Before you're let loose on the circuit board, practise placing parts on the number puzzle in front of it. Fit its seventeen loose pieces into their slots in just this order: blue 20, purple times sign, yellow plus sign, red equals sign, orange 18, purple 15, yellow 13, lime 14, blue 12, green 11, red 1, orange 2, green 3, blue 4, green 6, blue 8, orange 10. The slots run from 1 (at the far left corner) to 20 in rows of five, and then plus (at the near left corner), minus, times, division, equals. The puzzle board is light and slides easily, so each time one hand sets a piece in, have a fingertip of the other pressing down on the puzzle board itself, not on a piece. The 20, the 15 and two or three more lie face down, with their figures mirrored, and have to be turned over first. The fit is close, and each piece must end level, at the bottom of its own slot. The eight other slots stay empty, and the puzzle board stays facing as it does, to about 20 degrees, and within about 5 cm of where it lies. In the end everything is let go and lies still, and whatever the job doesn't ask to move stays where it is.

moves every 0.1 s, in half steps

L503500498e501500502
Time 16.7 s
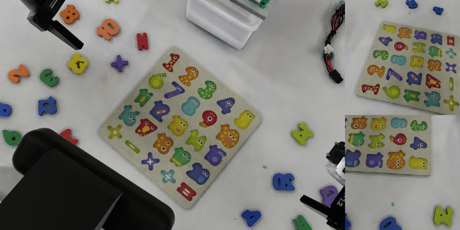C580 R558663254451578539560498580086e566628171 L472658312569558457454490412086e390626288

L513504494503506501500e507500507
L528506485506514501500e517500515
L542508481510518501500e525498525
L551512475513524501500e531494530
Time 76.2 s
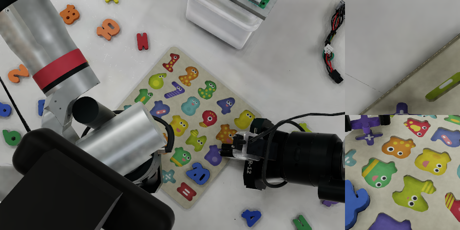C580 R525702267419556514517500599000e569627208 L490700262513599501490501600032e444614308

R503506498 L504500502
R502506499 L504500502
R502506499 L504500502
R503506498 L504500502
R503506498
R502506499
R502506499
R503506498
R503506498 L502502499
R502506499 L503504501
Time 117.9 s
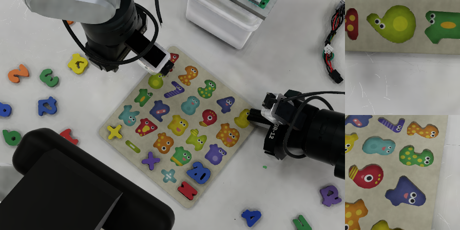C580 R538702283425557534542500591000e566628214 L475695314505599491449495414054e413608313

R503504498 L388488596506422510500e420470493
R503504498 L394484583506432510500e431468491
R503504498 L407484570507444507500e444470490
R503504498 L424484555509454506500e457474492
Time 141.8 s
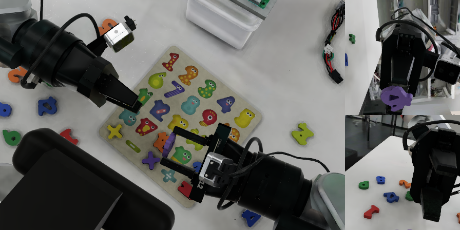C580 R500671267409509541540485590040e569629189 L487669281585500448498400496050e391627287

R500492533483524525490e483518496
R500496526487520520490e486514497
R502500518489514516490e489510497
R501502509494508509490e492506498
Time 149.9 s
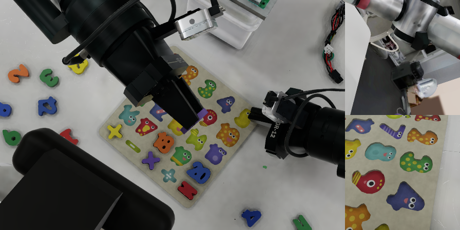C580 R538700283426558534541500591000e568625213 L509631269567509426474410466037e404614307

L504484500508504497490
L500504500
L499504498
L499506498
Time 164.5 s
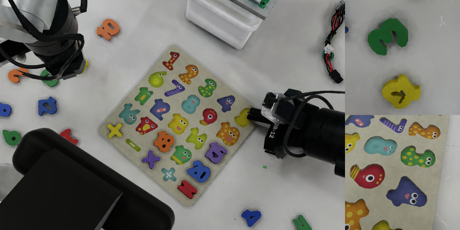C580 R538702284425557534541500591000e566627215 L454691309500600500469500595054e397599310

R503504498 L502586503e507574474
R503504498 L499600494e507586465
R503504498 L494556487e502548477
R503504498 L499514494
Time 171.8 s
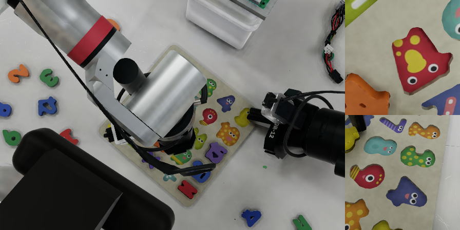C580 R538702284425557534541500591000e566627215 L503703280509600503474499596040e448612308

R503504498 L500500500497500507490
R503504498 L502500499497500507490
R503504498 L502500499498500508490
R503504498 L502500499498500508490
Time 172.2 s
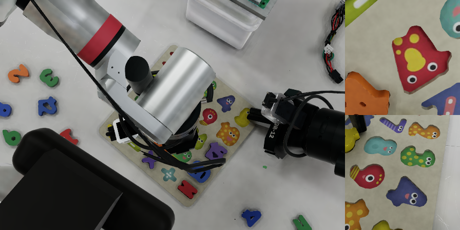C580 R538702284425557534541500591000e566627216 L503704280503600502474499596040e450612307

R505504497 L502500499497500507490
R503504498 L502500499497500507490
R503504498 L502502499
R503504498
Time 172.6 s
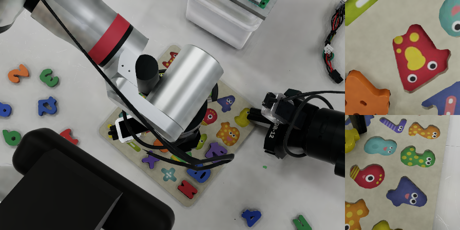C580 R538702284425557534541500591000e566627216 L503704280499600500474499596040e452612306

R503504498
R503504498 L502502499
R503504498
R503504498
R503504498
R503504498
R503504498
R503504498
R503504498
R503504498
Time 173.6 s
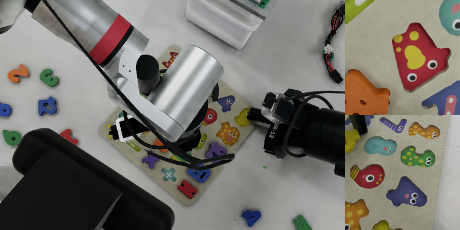C580 R538702284425557534541500591000e566627216 L503704280499600501474499597040e452612306

R503504498 L500500500498500501514
R505504497 L500500500498500501506
R505504497
R503504498
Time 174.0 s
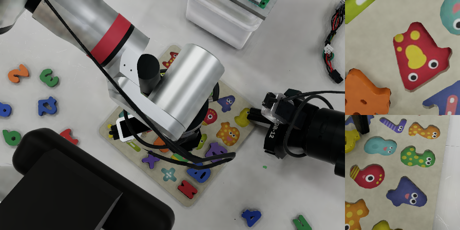C580 R538702284425557534541500591000e566627215 L503704280499600500474500597046e452612306

R503504498
R503504498
R503504498
R503504498
R503504498
R503504498
R503504498
R502490499 L500488500
R500476500 L500476500
R518454491496488490540 L503454501502500499507
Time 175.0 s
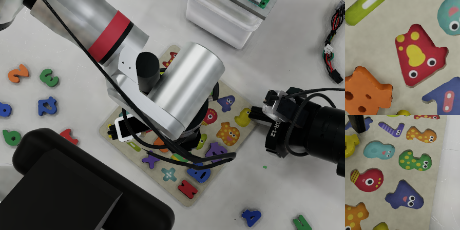C580 R539699283426559532540500592005e569624214 L502701279499600500474500597047e452610307

R537442484491478482540 L504438502502500499507
R548430486491474478540 L504432502
R545432486491472478525 L502432503
R527460490494484487512 L504458502e506460513
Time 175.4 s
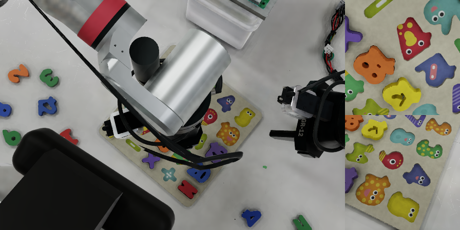C580 R548687280431571516525502597053e576614215 L503689279499600500474500596052e451604310

R507486500498496497500 L504486502e509474506
R496500498
hold
hold
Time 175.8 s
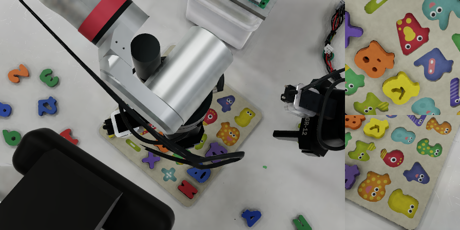C580 R548686280432571515524503597054e577612215 L503688279499600500474500597052e452601311

hold
R500502496498496497500e501498502
R501508490495492489500e502494503
R501512483492486479500e505488504
R507516477491482470500e507482507
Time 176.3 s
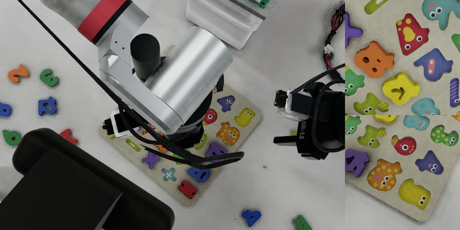C580 R549689277439579507518505598054e577611216 L503688279499600500474500597052e452601311

R516518476490478461500e508478509
R526516477491478456500e507476512
R531510485495478454500e507474512
R538504493501480452500e506474510
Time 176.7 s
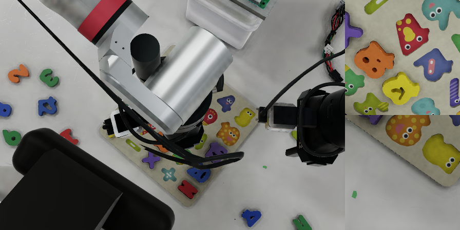C580 R555692273468595495506507600054e579606218 L503688279499600500474500597052e452601311

R537498503505480455500e506474510
R534492509508482460500e505476508
R527488514510486468500e504478507
R519490512508490476500e505484504
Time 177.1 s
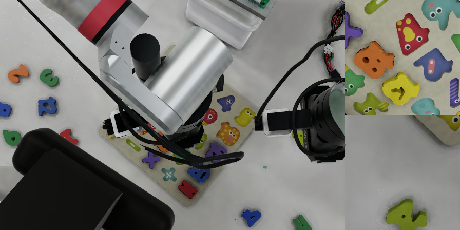C580 R562691275496600498496502600054e580602219 L503688279499600500474500597052e452601311

R511492507506494487500e502490503
R502496503502496496500e501496502
hold
hold
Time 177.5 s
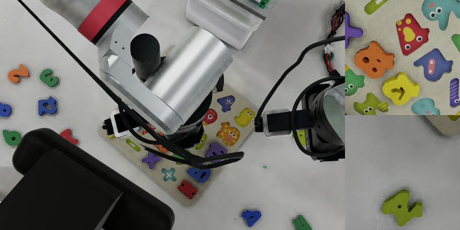C580 R563690275499600500494500600054e579602220 L503688279499600500474500597052e452601311

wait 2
R500528504e489524502
R500584504e471570502
R496604493e466580498
R493560488e481544496
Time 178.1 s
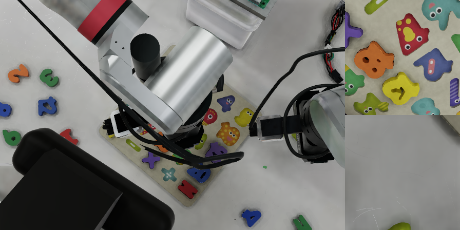C580 R563704275500600499494501600054e575611220 L503688279499600500474500597052e452601311

R498512497
hold
hold
hold
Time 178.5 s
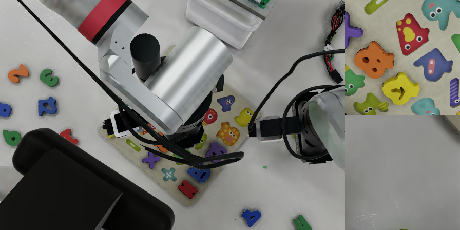C580 R563705275500600500494500600054e575612220 L503688279499600500474500597052e452601311

R500500500500500500474
R500502500500500500474
R500502500500500500485
R500500500500500500490
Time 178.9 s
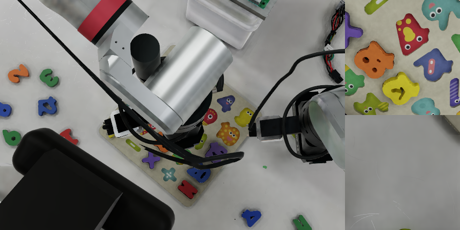C580 R563705275500600500494500600040e575612220 L503688279499600500474500597052e452601311

R500500500500500500490
R500500500500500500490
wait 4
R500488500
R500476500
R501454502
R499438503
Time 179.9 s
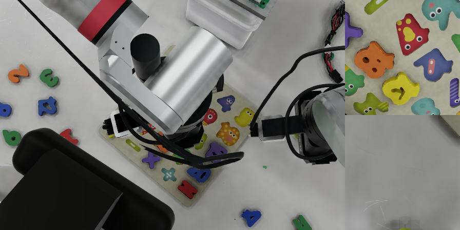C580 R563699275500600499494501600040e577609219 L503688279499600500474500597052e452601311

R500430504
R500432504
R500458504
R499486503
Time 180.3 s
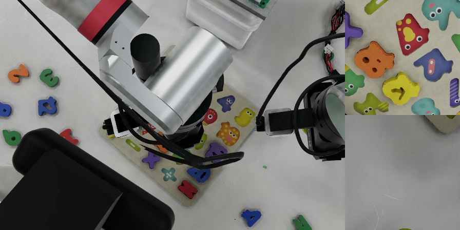C580 R563688275500600500494500600040e580604217 L503688279499600500474500597052e452601311

hold
hold
L497502495497498499500e497502499
L488504481489494502500e488510500
L477508463476486508500e478522499
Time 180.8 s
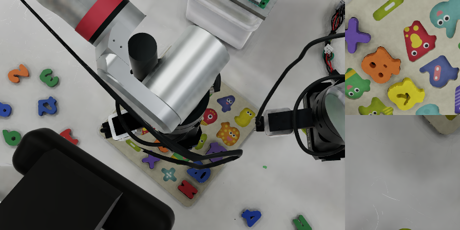C580 R563688275500600500494500600040e580604217 L501688277498600495471505595052e450603311

L468508445464480511500e467534500
L465504432455474512500e454542498
L463498422446468512500e443548496
L466486420439462512500e433552490
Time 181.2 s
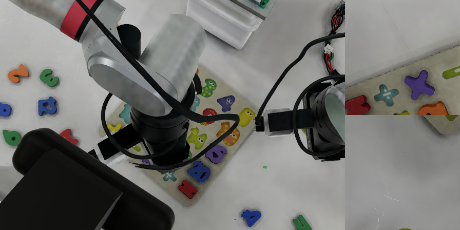C580 R563688275500600500494500600040e580604217 L494688262494591460452532581052e441611310

L473474423433456514500e423552487
L482460433430450513500e417550481
L491450449431446510500e411546475
L499442472433444506500e405542470
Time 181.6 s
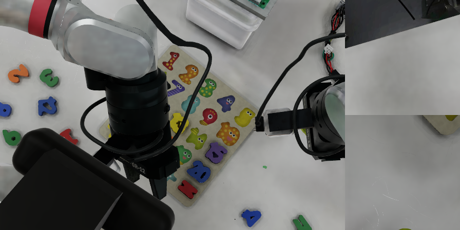C580 R563688275500600500494500600040e580603217 L491678249510561421427558536052e424620306

L505440497435440505500e404534464
L508442524438438503500e405526461
L504448547443438503500e407518457
L499456567450438503500e413510455
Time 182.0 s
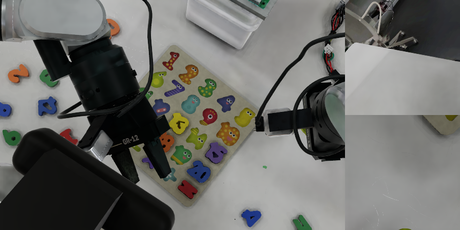C580 R563688275500600500494500600040e580603217 L493665255546524414423559475052e406625299

L492464581456440502500e419502457
L483472586463444502500e427496459
L479482587469450503500e436492462
L475488580475456502500e447490467
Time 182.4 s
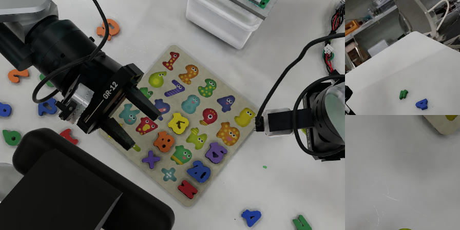C580 R563688275500600500494500600040e580603217 L490659272575504434441547435052e392624291

L474494568482464502500e457490473
L476498553488474503500e468490480
L485498533494484501500e481494488
L494500513497492499500e492498495
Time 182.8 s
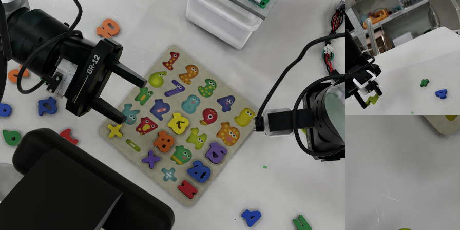C580 R563688275500600500494500600040e580603217 L487658281585500447452541423052e386623288

L498500504
hold
hold
hold
R494500499e500500500
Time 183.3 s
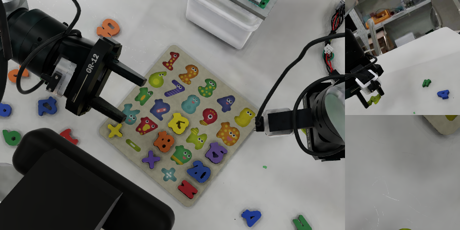C580 R563688275500600500494500600040e580604217 L487657281585499448453541422052e386622288

R479506492498504508490e500504496
R459512483496506519490e499512491
R436518474494510528490e499518487
R417518469493514535490e497522483
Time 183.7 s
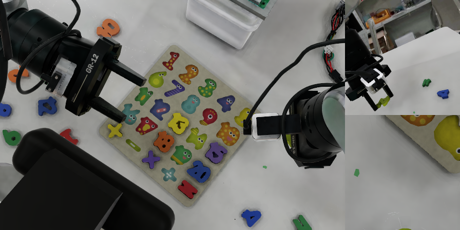C580 R553691271485599497500503600040e580606216 L487658281585500448453541422052e386623288

R401514466492518543490e496526479
R391506465490520549490e497528476
R383496465488524552490e495532473
R380484467487528555490e493534469
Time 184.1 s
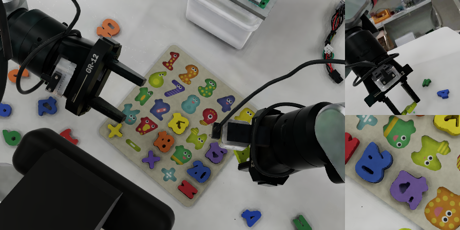C580 R530690264450586494513514598040e579611211 L487658281585500448453541422052e386623288

R383470475484534557490e492534465
R390458482482536558490e491534463
R400450492482538558490e490532461
R413442500480542558490e489532460
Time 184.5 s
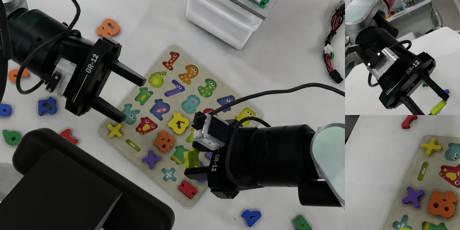C580 R508681261418557503528535589040e577618203 L487658281585500448453541422052e386623288

R431438510478544556490e488530458
R447438517477542554490e486528459
R464442522477542550490e486526459
R478446525478540547490e486522459
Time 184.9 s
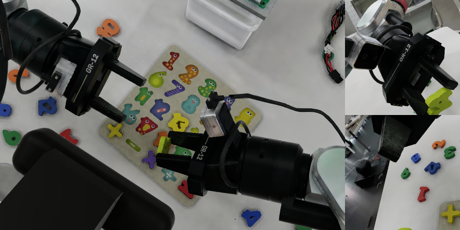C580 R498668265406525524534561571040e574623195 L487658281585500448453541422052e386623288

R493454526477538543490e486520462
R503462527477536538490e487516464
R509470525479532534490e487514468
R513478520482526528490e489512474
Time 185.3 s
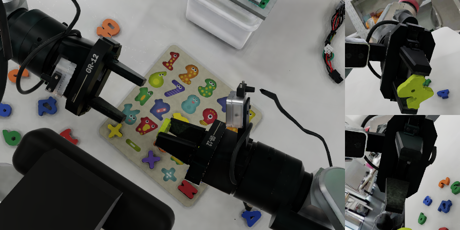C580 R498660270410506544530580551040e572626188 L487658281585500448453541422052e386623288

R512486516483522522490e491508478
R510490512489516516490e492506484
R507496507494510509490e495504492
R505498504498504504490e497502495
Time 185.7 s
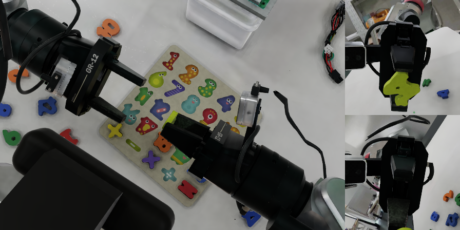C580 R500658272415500552526587543040e571627186 L487658281585500448453541422052e386623288

hold
hold
R501504502
R501504502
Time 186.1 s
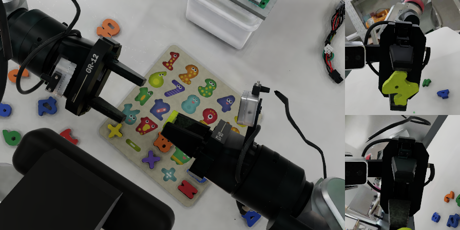C580 R500658272415500552526587543040e571627185 L487658281585500448453541422052e386623288

hold
hold
L518502491e509504504
L558502468e526516507
L587498447e541526509
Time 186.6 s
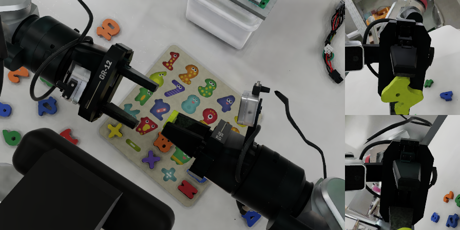C580 R500658272415500552526587543040e570627185 L494658278586500449453540421052e388624288

L572492450e538522507
L532496473e517510504
L508500490
L501502497
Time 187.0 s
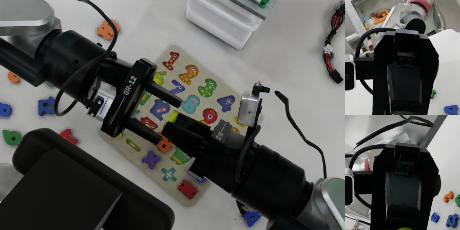C580 R500658272415500552526587543040e570627185 L500658273586499448453540421052e392627289

hold
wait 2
L501500497503500501476
L501500497503500501476
L499500498500500500486
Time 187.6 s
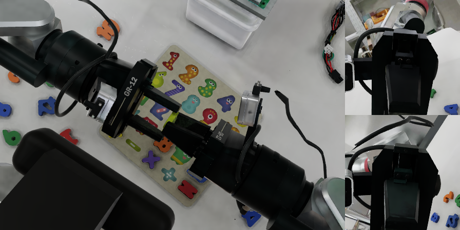C580 R500658272415500552526587543040e570627185 L501658273586500448453541422038e392627289

L500500500500500500490
L500500500500500500490
L500500500500500500490
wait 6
R500500500500500500514
R500500500500500500508
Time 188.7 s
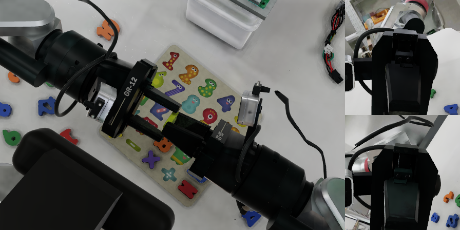C580 R500658272415500552526587543046e570627185 L501658273586500448453541422038e392627289

hold
hold
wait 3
R502500499 L498500501
R505500497 L497500502
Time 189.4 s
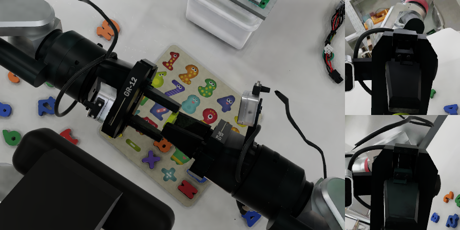C580 R500658272415500552526587543048e570627185 L500658273585500448453541422038e392626289

R505500497 L495500503
R506500499 L494500506
R506498499 L494500506
R506500499 L496500505
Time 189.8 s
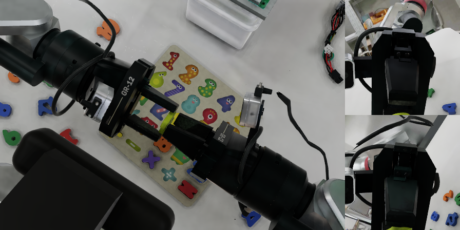C580 R501658271415500552526587543048e571627185 L499658273585500448452541422038e392626289

R505500497500500500460 L496500505
R505500497500500500460 L494498506
R506498499500500500466 L496498505
R506498499500502500486 L497498507
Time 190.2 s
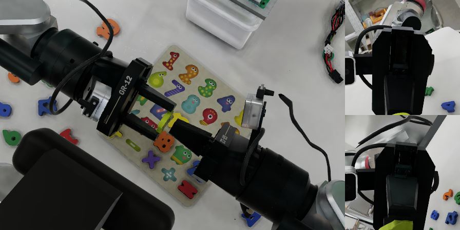C580 R502658271415500552526587542000e571627184 L499658273585500448452541423038e391626289

R508498497 L497498507
R505498497 L495498508
L498496504
L500496504
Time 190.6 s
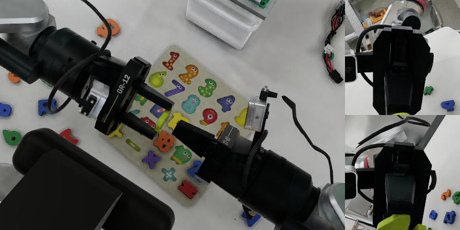C580 R503658271415500553527587542000e571626184 L498658274585500448452542423038e391626289

L500496504
L500496504
L500496504
hold
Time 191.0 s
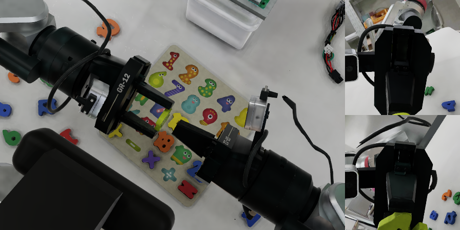C580 R503658271415500553526587542000e571626184 L498658274585500448453541422038e391625289

hold
R504510502506498494500e500502507
R516536511519494474500e499504517
R534572521536490449500e498506534
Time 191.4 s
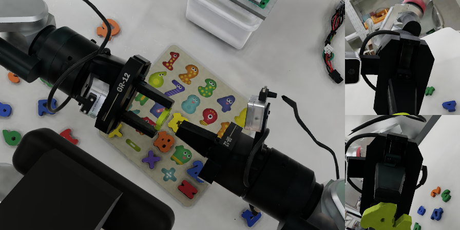C580 R505664271414506550536577552000e571627186 L498658274585500448453541422038e391625289

R556598529547482432500e498506546
R573614530548476423500e495506555
R587616530549470420500e494504558
R593608524542466424500e494502558
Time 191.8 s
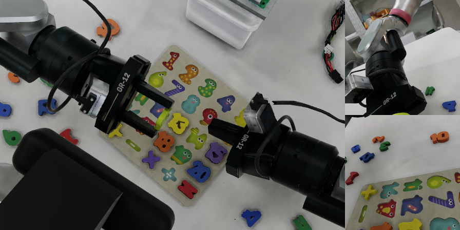C580 R520687276417538541552526581000e570628196 L498658274585500448453541422038e391625289

R591592516531468436500e494500554
R575568510521472451500e494498544
R546540506510482470500e496498528
R518514505503494489500e499500513
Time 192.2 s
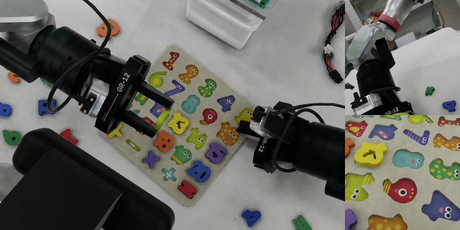C580 R533699277425557533541501591000e569628204 L498658274585500448453541422039e391625289

R504502502
hold
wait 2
L499490498
L501478497
